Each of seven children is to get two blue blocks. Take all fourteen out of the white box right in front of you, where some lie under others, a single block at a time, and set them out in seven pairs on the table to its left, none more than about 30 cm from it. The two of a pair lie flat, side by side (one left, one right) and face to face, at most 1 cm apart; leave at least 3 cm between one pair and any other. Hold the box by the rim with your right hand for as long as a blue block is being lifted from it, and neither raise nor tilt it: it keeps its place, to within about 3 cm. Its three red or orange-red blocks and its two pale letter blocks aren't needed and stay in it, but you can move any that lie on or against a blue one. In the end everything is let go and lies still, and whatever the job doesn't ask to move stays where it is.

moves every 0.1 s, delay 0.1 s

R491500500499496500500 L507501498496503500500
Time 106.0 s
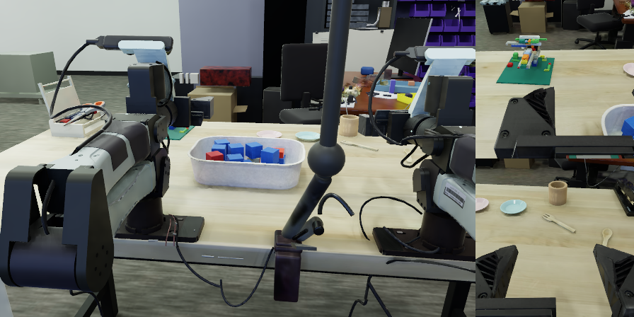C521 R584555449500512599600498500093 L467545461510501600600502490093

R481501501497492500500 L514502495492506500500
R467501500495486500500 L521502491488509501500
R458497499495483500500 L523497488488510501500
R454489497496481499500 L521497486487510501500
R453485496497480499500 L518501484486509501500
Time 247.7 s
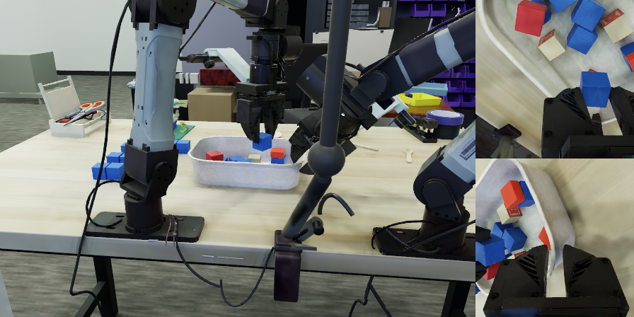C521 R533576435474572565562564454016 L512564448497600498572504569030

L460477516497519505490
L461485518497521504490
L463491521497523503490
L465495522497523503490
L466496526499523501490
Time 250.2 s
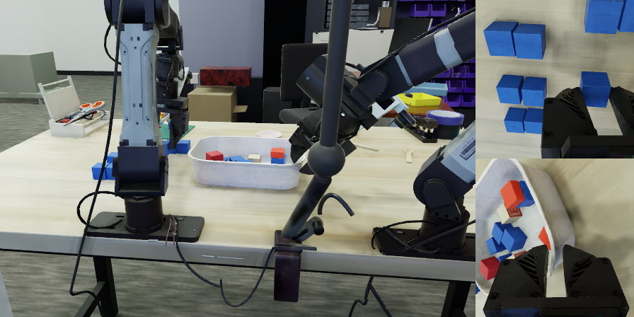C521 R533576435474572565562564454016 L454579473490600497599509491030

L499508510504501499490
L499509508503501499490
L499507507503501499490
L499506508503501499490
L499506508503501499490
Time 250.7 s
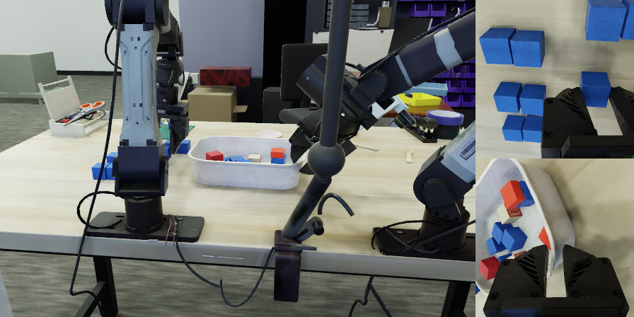C521 R533576435474572565562564454016 L453582473490600498599509491030

L499504507503501499490
L499503506503501499490
L499501506503501499490
L499499507503501499490
L499498507503501499490
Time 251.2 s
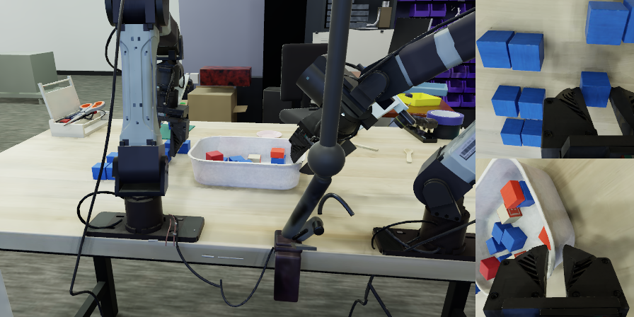C521 R533576435474572565562564454016 L453584474490600498599509491030

L499498507503501499490
L499499507503501499490
L499498507503501499490
L499498506503501499490
L499499506
L499499506
L499498506
L499498506
L499498506503501499524
L499498506503501499524
L499498506502501499518
L499498506
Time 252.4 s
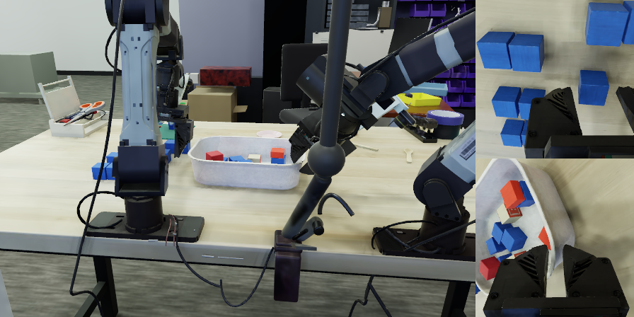C521 R533576435474572565562564454016 L453584474490600499599509491053

L499498506
L499498506
L499482508504501499500
L500465510506501499500
L510451509507500499500
L519442506508500499500
L531440498506496499493
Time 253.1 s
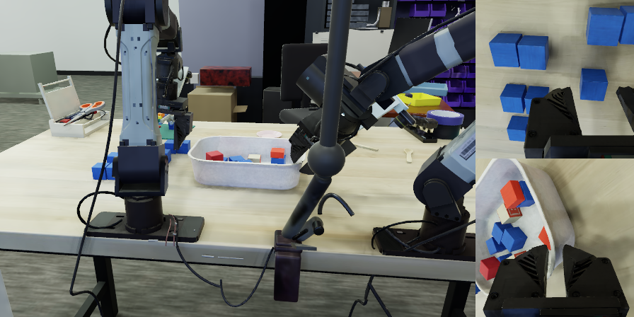C521 R533576435474572565562564454016 L453577477490600501599510491053

L541443491504492499493
L545455485502489498495
L543466480501486498500
L536474480500486498500
L536478480501486498500
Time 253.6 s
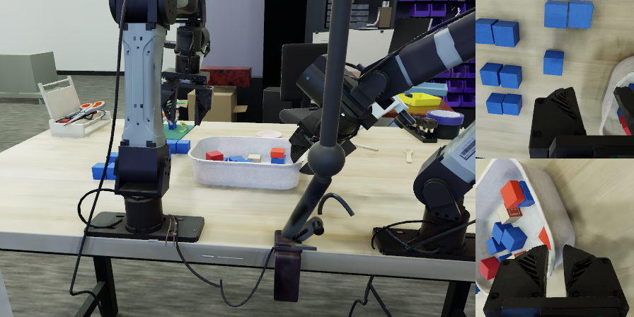C521 R533576435474572565562564454016 L469563475491600503599510496046

L538480482503486498500
L537483482503487498500
L537485479503487498500
L536486477503486498500
L533487478503486497500
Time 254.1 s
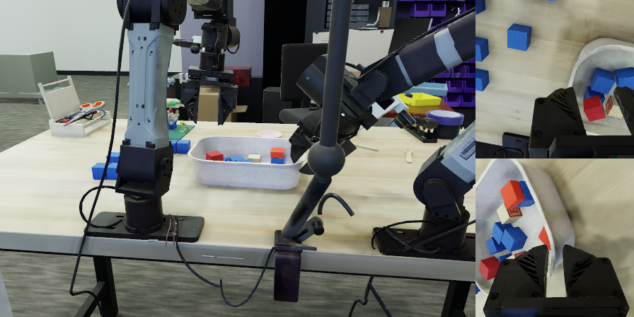C521 R533576435474572565562564454016 L485561468489599501599511508046

L534491473502486498500
L533495469500485498500
L529497468499486498500
L531501469500486497500
L532503472502486496500
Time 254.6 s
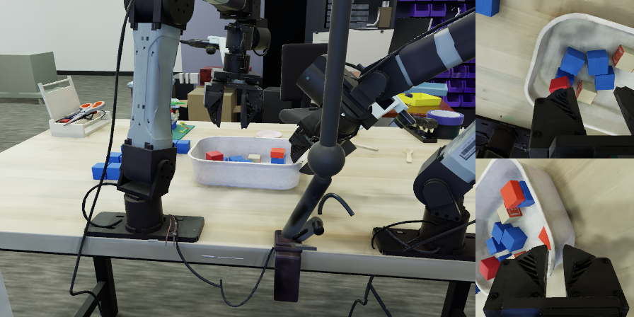C521 R533576435474572565562564454016 L498562459489599500597511520046

L525501479503488495500
L524507483503490495500
L520511487503491495500
L515509490502493496500
L512511493502495496500
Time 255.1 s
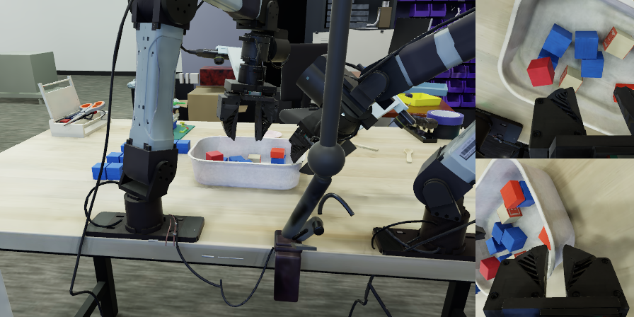C521 R533576435474572565562564454016 L505567452488599499595512528046

L510511496502496496500
L507513497501497497500
L507508497500498497500
L506507499500499497500
L504507499
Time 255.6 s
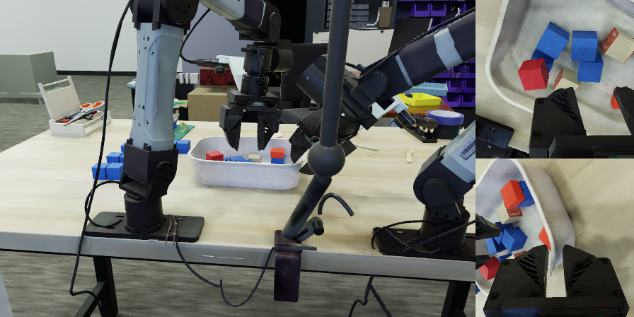C521 R533576435474572565562564454016 L506572452490599500594510531046

L501509498498499499500
L500510498
L500510498497499500500
L498510498497499500500
L499508498
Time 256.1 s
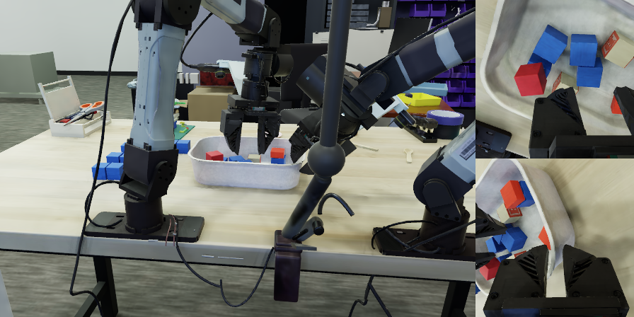C521 R533576435474572565562564454016 L506575452489599499594511531046

L500505498
L501502497
L501502497
L501501497
L501501496
L501501496
L501502496
L501501496
L501501496
L500501496
L500501496
L501501496
L501501496
L499506496
L498510495
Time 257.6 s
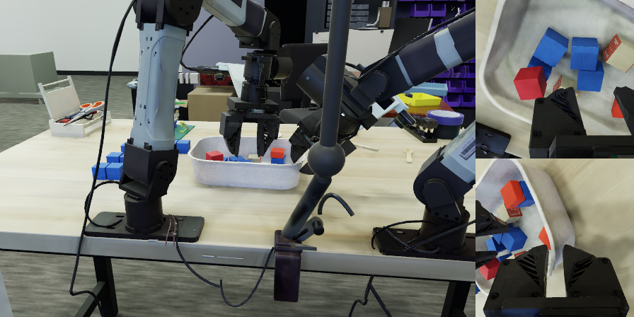C521 R533576435474572565562564454016 L506576453489599499594511532046

L498510495
L500510497
L502509499
L501509498
L501510497
